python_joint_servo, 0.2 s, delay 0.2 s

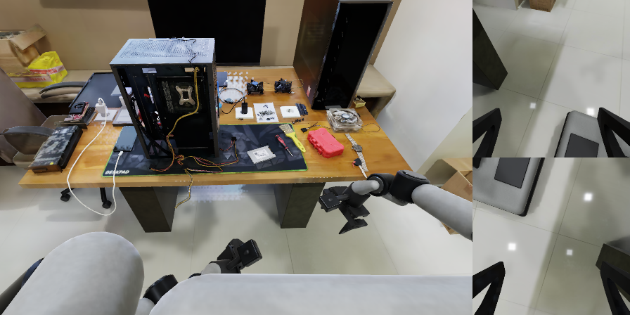R joints -11 52 -27 -93 -25 -12 -71, 433 -239 43, -12 32 -94, 94 34 -1, 90. L joints 32 59 -28 -134 -4 9 -24, 277 4 64, 30 -79 -54, -94 -35 0, 89. Torso joints 720. Base. Camera 64 57 689, 70 0 -72, 1 -100 0
right.servo_j([-0.185, 0.915, -0.475, -1.618, -0.441, -0.207, -1.231])
right.gripper.move(0.090)
left.servo_j([0.560, 1.029, -0.481, -2.334, -0.075, 0.158, -0.424])
left.gripper.move(0.089)
torso.move(0.720)
base.move(0.000, 0.000, 0.000)

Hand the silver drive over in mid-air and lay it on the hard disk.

right.gripper.move(0.089)
base.move(0.018, 0.008, 0.002)
